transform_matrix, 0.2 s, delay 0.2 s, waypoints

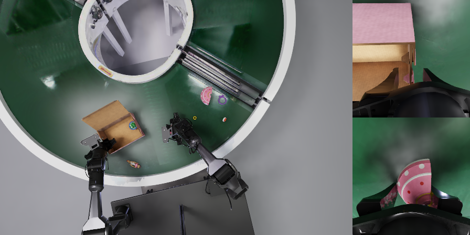R 370 -78 15, 3 18 -98, -99 13 0, 52. L 397 282 89, 46 17 -87, -26 97 5, 36. Camera 380 -85 1189, 4 -2 -100, -26 -97 1
right matrix: -0.123 -0.992 0.027 0.370 -0.976 0.126 0.175 -0.078 -0.177 -0.005 -0.984 0.015; gripper: 0.052
left matrix: -0.852 -0.256 0.457 0.397 -0.201 0.966 0.166 0.282 -0.484 0.049 -0.874 0.089; gripper: 0.036

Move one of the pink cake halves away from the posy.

right matrix: -0.122 -0.992 0.033 0.369 -0.972 0.126 0.197 -0.074 -0.200 -0.008 -0.980 0.016; gripper: 0.050
left matrix: -0.851 -0.253 0.461 0.397 -0.202 0.967 0.158 0.282 -0.485 0.042 -0.873 0.089
